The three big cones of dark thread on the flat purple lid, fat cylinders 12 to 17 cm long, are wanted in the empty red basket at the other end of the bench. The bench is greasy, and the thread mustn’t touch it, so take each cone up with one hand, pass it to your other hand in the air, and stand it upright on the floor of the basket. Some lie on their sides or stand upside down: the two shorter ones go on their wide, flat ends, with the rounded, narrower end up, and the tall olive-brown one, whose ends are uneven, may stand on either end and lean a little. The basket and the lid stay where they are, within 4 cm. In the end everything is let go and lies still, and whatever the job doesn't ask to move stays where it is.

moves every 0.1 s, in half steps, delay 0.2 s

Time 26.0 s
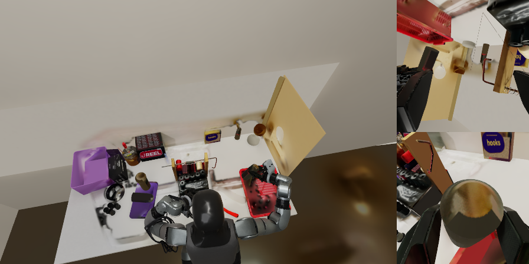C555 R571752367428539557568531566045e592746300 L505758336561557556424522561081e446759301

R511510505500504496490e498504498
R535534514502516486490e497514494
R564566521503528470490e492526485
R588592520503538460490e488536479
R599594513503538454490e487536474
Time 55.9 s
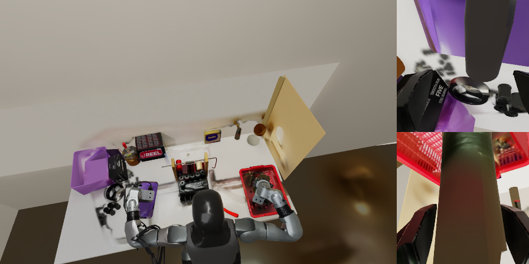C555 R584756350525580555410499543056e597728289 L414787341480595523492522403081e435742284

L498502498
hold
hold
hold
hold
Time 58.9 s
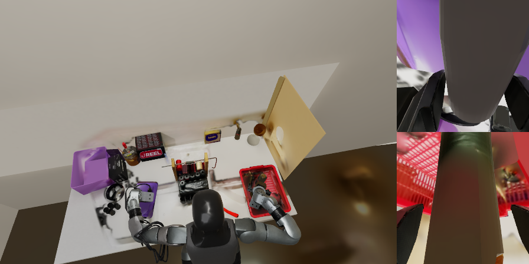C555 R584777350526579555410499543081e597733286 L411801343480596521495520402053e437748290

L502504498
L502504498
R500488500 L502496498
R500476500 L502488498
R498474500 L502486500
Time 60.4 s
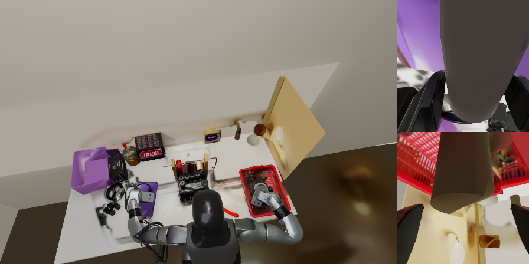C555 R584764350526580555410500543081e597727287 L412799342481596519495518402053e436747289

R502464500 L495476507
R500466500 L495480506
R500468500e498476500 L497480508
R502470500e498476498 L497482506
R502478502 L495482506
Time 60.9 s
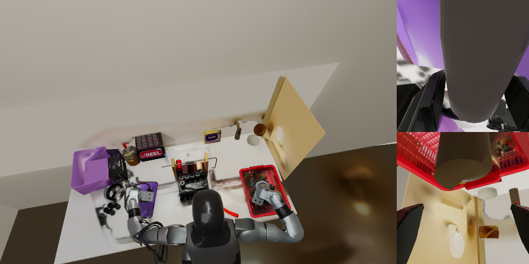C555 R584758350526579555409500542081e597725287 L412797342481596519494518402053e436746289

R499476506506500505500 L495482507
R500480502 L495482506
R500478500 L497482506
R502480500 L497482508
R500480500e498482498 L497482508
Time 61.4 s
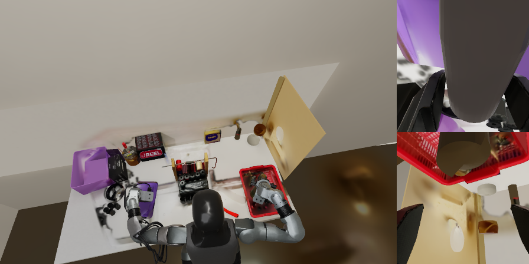C555 R584753350525579556409499542081e597722287 L412796342481596519495518402053e436746289

R500482502e498480498 L495482506
R500480504 L495482507
R499478506506500503500 L495482507
R502484502 L495484506
R502486500 L497484508
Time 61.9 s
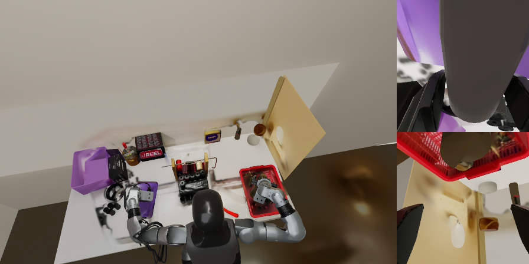C555 R584750350526579556409500542081e597720287 L412796342481596519495518402053e436746289

R502486500 L497484508
R502486500 L497488506
R502486502e498486498 L500490504
R502486502e496484498 L500492502
R500484502 L500494502
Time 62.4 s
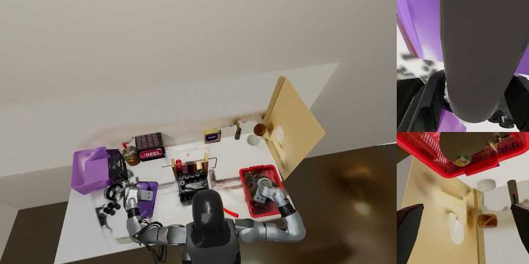C555 R584748350526579555409500542081e596719287 L412794343480596520495519402053e436745289

R497478506506500503500
R500482502
R502488502
R502492500
R502496500
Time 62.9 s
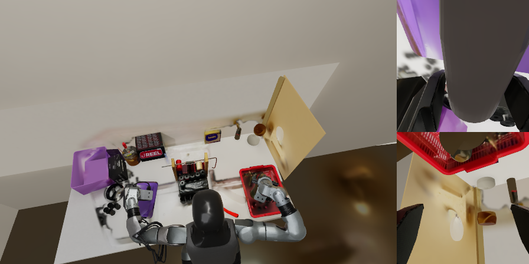C555 R584746350526579556409500542081e596717287 L412793343480596520495520402053e436745289

R502496500
R502496500
R502496500
hold
hold
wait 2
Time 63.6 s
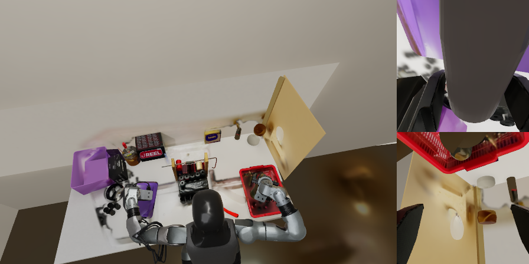C555 R584745350525579556409499542081e596717287 L411793343480596520495520402053e435744289

L507494505502504500490e500498498
L528480517506512497490e498494498
L558458535511526493490e498490500
L590440544514540487490e496486502
L616422545516552488490e496480504
L635412534516562488490e496478502
L647412515513570489490e496476502
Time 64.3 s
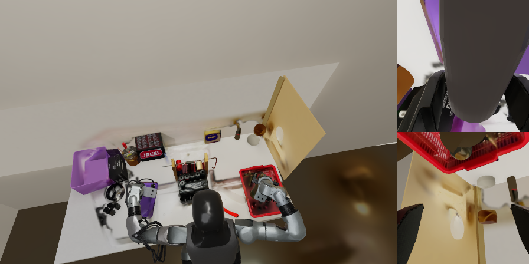C555 R584745350525578557409499542081e596717287 L424783350490595530477528407053e435742289

L650416495513574493490e496476502
L640426474508572499490e496476500
L625440460506568503490e498480502
L602454453503560506490e498484502
L575470456501548506490e500488500
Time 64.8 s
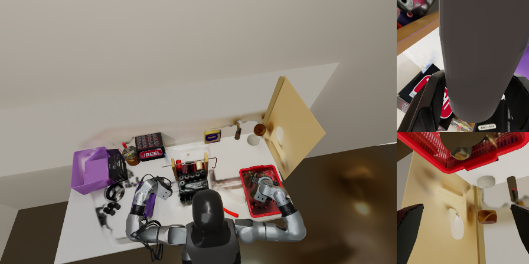C555 R584745350525578557409499542081e596717287 L454765349511592538434535433053e434737290

L550482469500532504490e500492500
L524494483498516500490e500498500
L511500493
L504504496
hold
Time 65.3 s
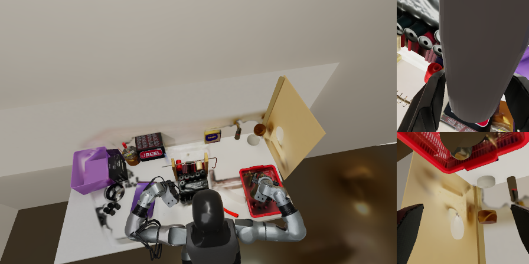C555 R584745350525578557409499542081e596717287 L464761343516592535420533450053e434734290

L502504498
L502504498
L502504498
L508504503501498494490e500508502
L525508511500496482490e503520508
L550514524498492462490e506536519
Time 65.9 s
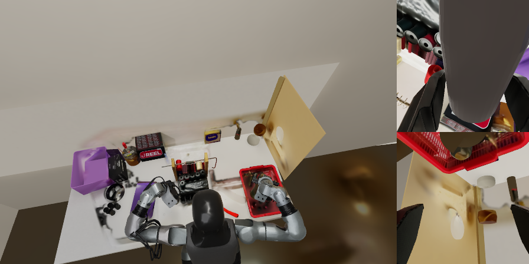C555 R584745350525578557409499542081e596717287 L464761343517592535420534450053e434736291

L576516537496490445490e512552532
L602516544494488433490e523562543
L621512548490488428490e532566552
L636506546486490430490e544564559
L644498541483494436490e555556565
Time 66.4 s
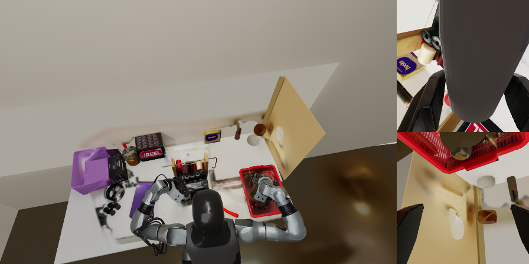C555 R584745350525578557409499542081e596717287 L483763350552578534444562445053e439746298

L645494531482498444490e561546563
L637490520483500456490e562534559
L624492508484502466490e559524551
L599492501489502477490e550514540
L564494499493502487490e533508526
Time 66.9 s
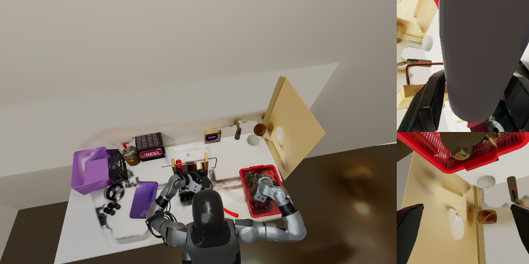C555 R584745350525578557409499542081e596717287 L515761356581552526474572435053e450756309

L530496499e517502514
L512496501
L506494503
L504492502
L504492500
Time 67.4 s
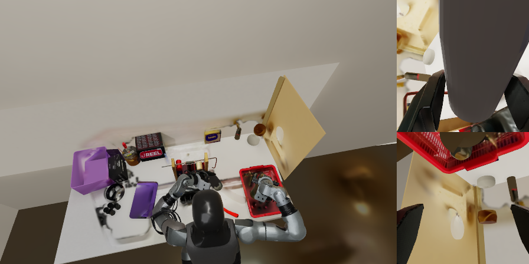C555 R584745350525578557409499542081e596717287 L523761356584549523478569432053e455758313

L506490501
L504492500
L504494500
hold
hold
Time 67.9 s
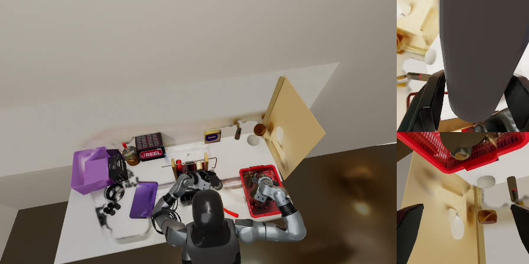C555 R584745350525578557409499542081e596717287 L523761356584549523478570433053e455758314

hold
R496506498499502508500e500504496
R479518492497502526500e503514490
R454536483494504554500e506530483
R420548475491506579500e506548479
R391548469486506601500e504564478
R365538468483504617500e500574482
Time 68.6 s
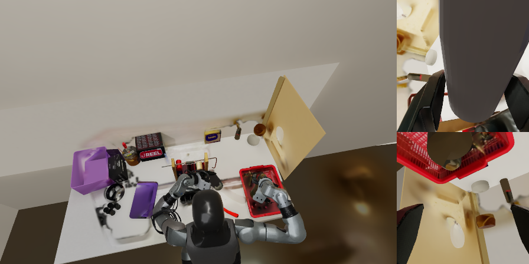C555 R578749348506583555414476545081e596723285 L523760356584549523478571433053e455758314

R351518469478500626500e493580489
R347496468474494626500e488582499
R355476467470490619500e483578508
R375466468468486603500e481566512
R401464471473484581500e482550514
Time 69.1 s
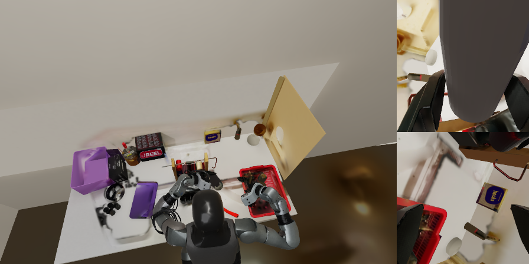C555 R549749344435560547466422553081e595739283 L523760356584549523478571433053e455758314

R434476476480486552500e489530511
R466490484487492525500e494514503
R483498488493494509500
R489498491
R491500491
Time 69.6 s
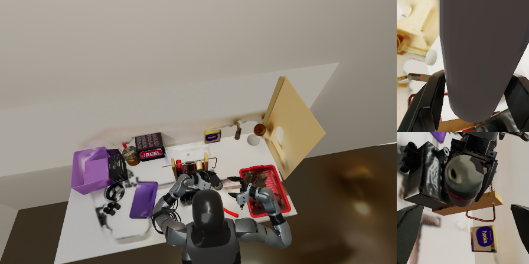C555 R537744341415537537493421561081e593748284 L523760356584549523478571433053e455758314

R491500493
R493500493
R493500493
R496500496
hold
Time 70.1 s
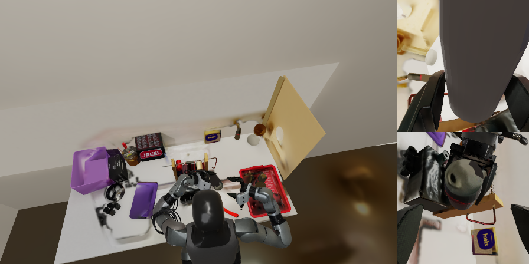C555 R536744340414536535493422562081e592748285 L523760356584549523478571433053e455758314

hold
hold
R494506503 L504498498
R487508507 L506498497
R483510510 L509498495
R483510510 L508498497
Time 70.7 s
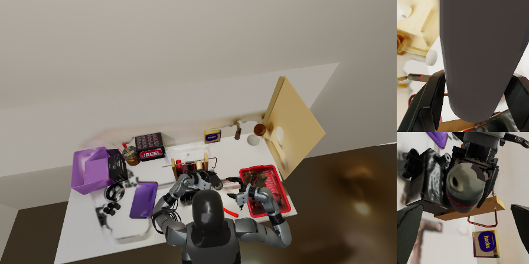C555 R535745340413536534492422562081e592748285 L524760356584548523478571433053e455758314

R485510510 L508496497
R489508509 L506498499
R489506509 L506500497
R489506509 L506500499
R489504507 L504498498
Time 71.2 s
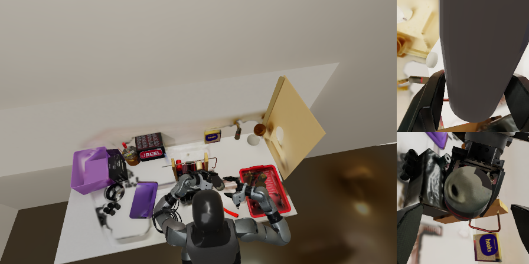C555 R532747342413536534492422563081e592748287 L526759355584548523478571433053e456758315

R491504507 L504498498
R491504507 L504498498
R491504507 L504500498
R491504505e503490506 L504500498
R491502505e505490507 L504500498
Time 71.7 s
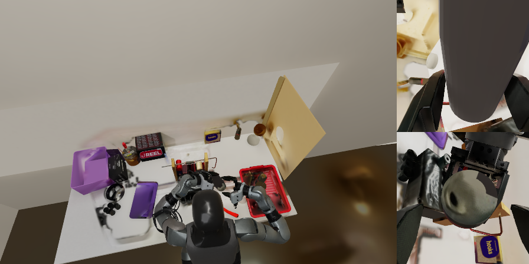C555 R530748343413536534492423563081e592748289 L527759355584548523478571433053e457758315

R493502505
R493500507 L502500500
R493502507 L504500498
R491502507 L504498498
R491502507 L504498498
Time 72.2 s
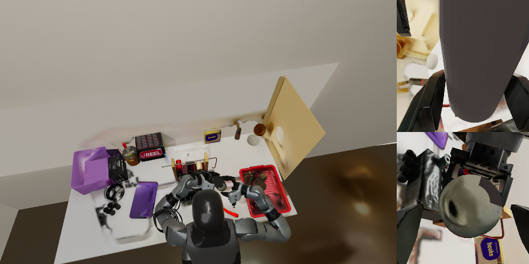C555 R528749343413536534492423563081e593747290 L528758354584548523478571433053e457758316

R493500505
R496500504504502498460
R498498504504502498460
R500498504504500498460
R500498504504500500460
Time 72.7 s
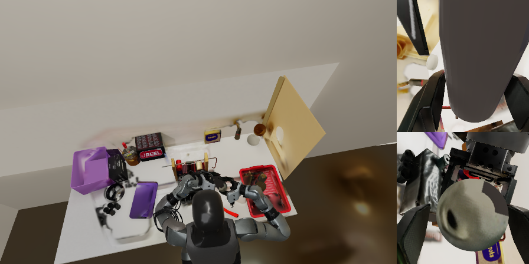C555 R526749344413536534492422563053e593748291 L528758354584549523478571433053e458758316

R502498502504500500460
R500498502502500500460
hold
hold
hold
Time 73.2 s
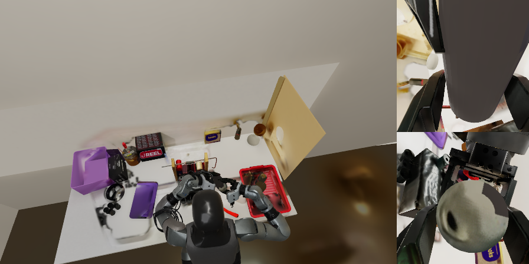C555 R526749344413536534492422562053e593748292 L528758354584549524478571433053e458758316

hold
L502500500500500500530
L502500500500500500530
L500502500500500500524
L498502500498500500506
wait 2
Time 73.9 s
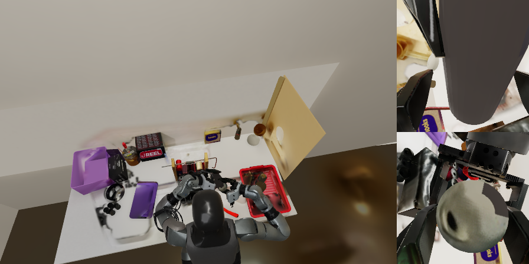C555 R526749344414536535492422562053e593748292 L529758354584548524478571433081e458757316

hold
L490498499
L484494496
L483490494
L485488492
L487488494
L489490495
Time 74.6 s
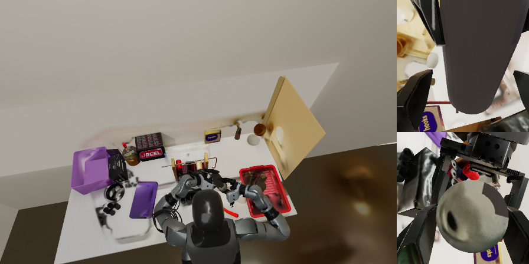C555 R526749344414536535492422562053e593748292 L526757354584549524478571433081e456757315

L491490495
L491492495
L491494495
L491494495
L493494495
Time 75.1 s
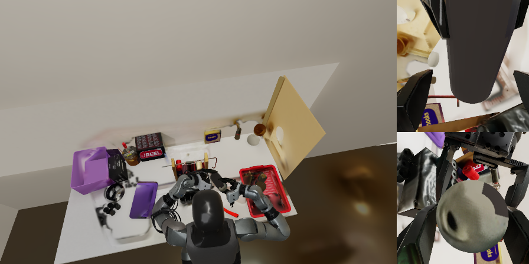C555 R526749344413536535492422562053e593748292 L523755353584549524478571433081e455757314

L493494495
L493494495
L491494495
L491494495
L491494495
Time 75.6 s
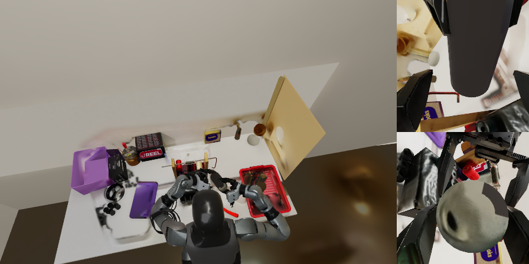C555 R526749344414536535492422562053e593748292 L521754352584549524478571433081e453756314

L492494497
L492494497
L492496497
L494498497
L498498498
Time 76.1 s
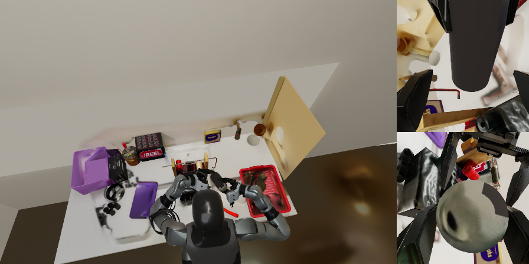C555 R526749344413536535492422562053e593748292 L520753352584548524478571433081e452756313

hold
hold
R507500505500504500490e500500496
R524500519498514500490e501500492
R552500538494526499490e502498486
R584498554490540499490e503498478
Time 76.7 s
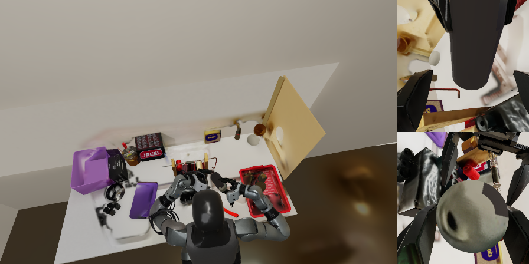C555 R528749345414537536493422563053e593747291 L519753352584548523478571433081e452756313

R614498561486550500490e501496472
R640492560486560502490e502494466
R663486551485566506490e502492462
R681478535485572508490e501490460
R689472516486572513490e499488458
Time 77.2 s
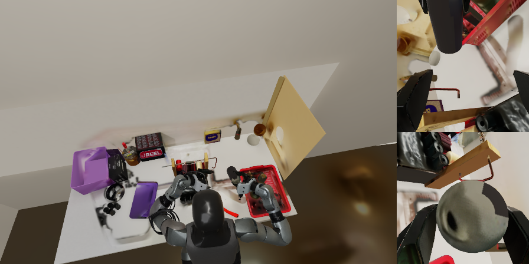C555 R556750357436542564524432569053e593746284 L519753352584548523478571433081e452756313

R686466493488570515490e499486460
R678460476492566517490e499484460
R662454460496562516490e496484463
R638454451500552516490e496484465
R612456450502544514490e495486471
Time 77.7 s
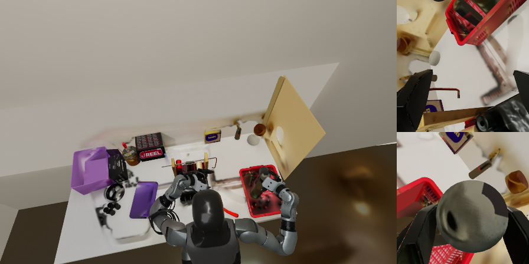C555 R594744354469543585563443552053e592744275 L519753352584548523478571433081e452756313

R583464457503532510490e496486479
R552474470503520506490e498490486
R526484483502510502490e499494492
R509490493
R504496496
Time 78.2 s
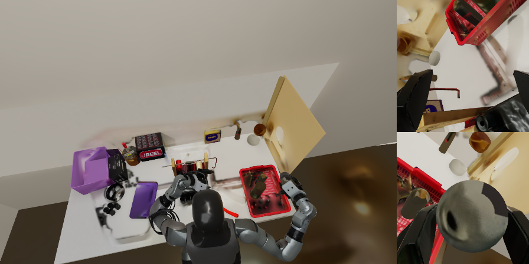C555 R608739348483540590576447538053e592742271 L519753352584548523478571433081e452756313

R502496496
R502496496
R500496496
hold
hold
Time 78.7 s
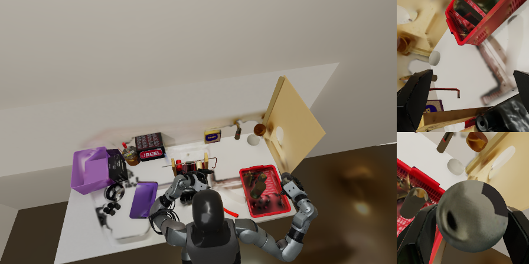C555 R608738347483540590576447537053e592742271 L519753352584548523478571433081e452756313

hold
R496522500489498505490e502496500
R487576494467498520490e502492500
R472640481439500539490e504488498
R459678455419502553490e502488498
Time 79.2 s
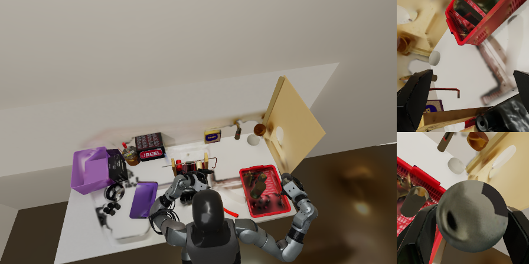C555 R607742347481545587577452541053e592741271 L519753352584548523478571433081e452756313

R453672438417504553490e502488498
R462624443437506539490e502492500
R480564465467504520490e500496500
R492524485487502509490
R498506496
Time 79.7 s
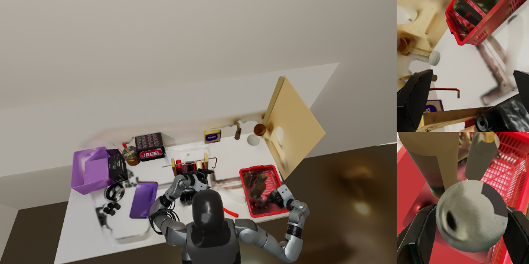C555 R600772337465573559586501551053e592739270 L519753352584548523478571433081e452756313

R500504498
hold
hold
hold
hold
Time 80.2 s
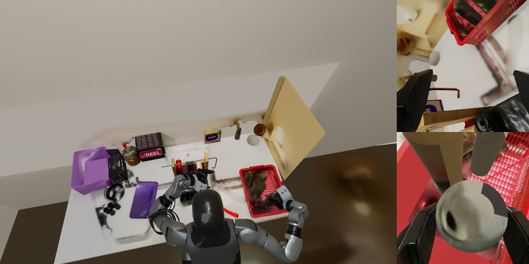C555 R600772337464573558586502551053e592739270 L519753352584548523478571433081e452756313

hold
R503530494
R507558489
R507554491
R504552496
R500552504
R497544508
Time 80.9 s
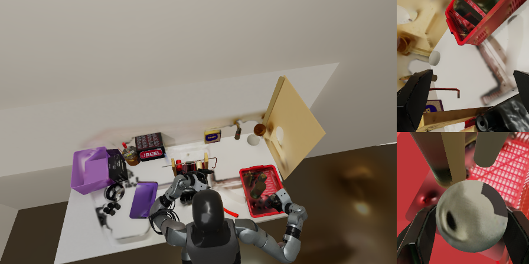C555 R600781335463573557586504551053e591742270 L519753352584548523478571433081e452756313

R495532507
R496516504500500498530
R498508502502500498530
R500504500502500498525
R500502500500500498506
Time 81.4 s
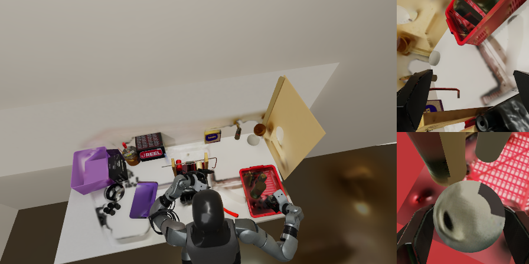C555 R599786337463573558586503551075e591745272 L519753352584548523478571433081e452756313

hold
hold
hold
hold
hold
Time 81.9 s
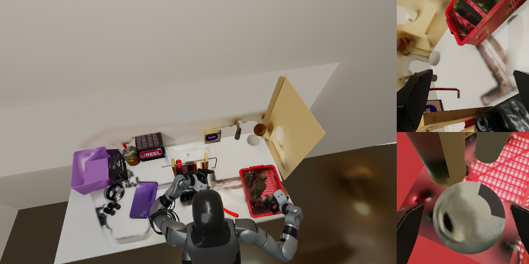C555 R599787337463573558586503551081e590745271 L519753352584548523478571433081e452756313

R500488500
R500474500
R500446500
R500424504
R498414504
